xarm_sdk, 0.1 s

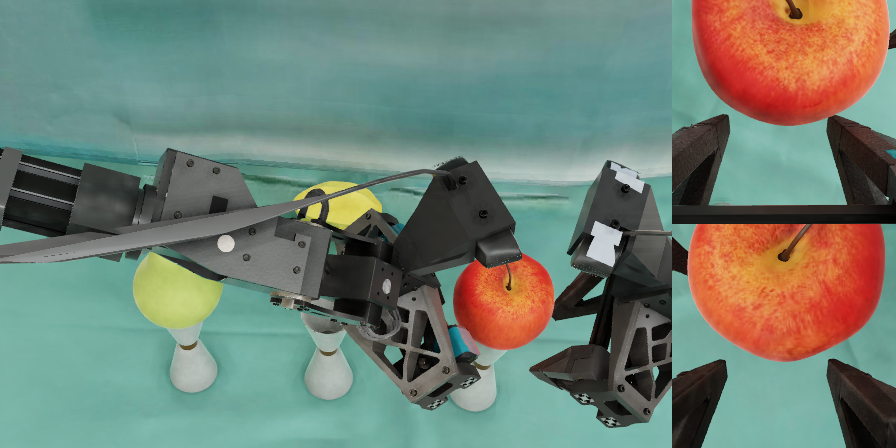R 66 -178 132, 27 59 -76, 93 -35 5, 54. L 76 -98 128, 28 -56 -78, -92 -39 -5, 53. Camera -295 -19 715, 63 2 -78, 4 -100 0
right.set_servo_cartesian([65.6, -177.9, 131.7, 176.1, -40.1, 71.8])
right.set_gripper_position(813)
left.set_servo_cartesian([76.5, -98.5, 127.8, -176.2, -39.0, -69.2])
left.set_gripper_position(803)

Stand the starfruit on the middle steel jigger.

right.set_servo_cartesian([59.1, -191.0, 135.3, 176.3, -40.0, 71.5])
right.set_gripper_position(815)
left.set_servo_cartesian([68.7, -85.2, 136.0, -176.3, -39.7, -69.6])
left.set_gripper_position(820)
